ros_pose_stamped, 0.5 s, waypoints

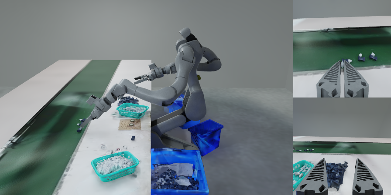R 220 -249 181, 94 2 -35, 2 -100 0, 119. L 530 334 53, 70 -4 -71, -6 -100 0, 11. Base. Camera 86 1893 815, 2 -94 -34, -100 -2 0
right_pose: {position: {x: 0.2204, y: -0.2491, z: 0.1810}, orientation: {x: -0.820, y: -0.011, z: -0.572, w: 0.005}}
right_gripper: {position: 0.1192}
left_pose: {position: {x: 0.5295, y: 0.3340, z: 0.0529}, orientation: {x: 0.925, y: -0.029, z: 0.378, w: 0.010}}
left_gripper: {position: 0.0112}
base: {forward: 0.0000, left: 0.0000, turn_left: 0.000}

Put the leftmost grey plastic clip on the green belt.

right_pose: {position: {x: 0.2205, y: -0.2491, z: 0.1811}, orientation: {x: -0.820, y: -0.011, z: -0.572, w: 0.005}}
left_pose: {position: {x: 0.5853, y: 0.3697, z: 0.0268}, orientation: {x: 0.925, y: -0.002, z: 0.381, w: 0.001}}
left_gripper: {position: 0.0071}
base: {forward: -0.0001, left: 0.0000, turn_left: 0.000}
